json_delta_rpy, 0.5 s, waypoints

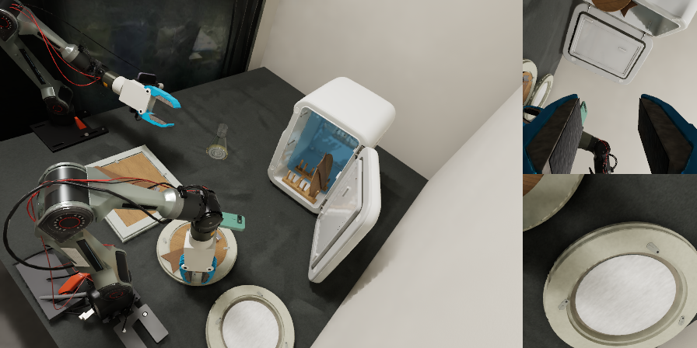R 198 -392 35, 3 -9 -100, 87 -49 7, 26. L 277 60 228, 54 -84 -1, 36 22 91, 49. Camera -44 -707 863, 52 50 -69, 83 -50 27

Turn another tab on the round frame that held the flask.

{"right": {"position": {"x": 9.6, "y": 7.3, "z": -2.3}, "rotation": {"roll": 0.2, "pitch": 0.0, "yaw": 0.1}}, "left": {"position": {"x": -0.1, "y": 0.1, "z": 0.0}, "rotation": {"roll": 0.1, "pitch": 0.2, "yaw": 0.0}, "grip": 0.32}}
